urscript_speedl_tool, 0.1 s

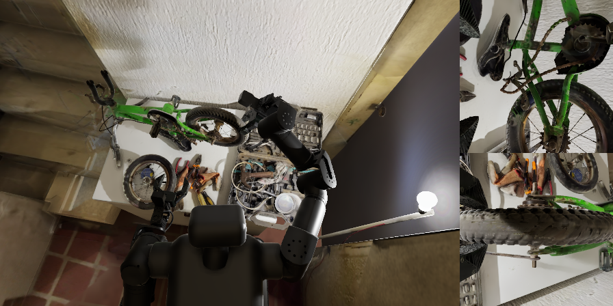R 37 983 552, -51 85 13, 27 1 96, 43. L -268 1110 375, 15 26 95, 99 -1 -15, 95. Camera 1309, -1 92 39, 100 1 0

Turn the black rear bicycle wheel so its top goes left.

speedl(in_tool([0.000, 0.000, 0.000, 0.00, 0.00, 0.00]), a=5) # right
rq_move(168) # right
speedl(in_tool([0.000, 0.000, 0.000, 0.00, 0.00, 0.00]), a=5) # left
rq_move(0) # left
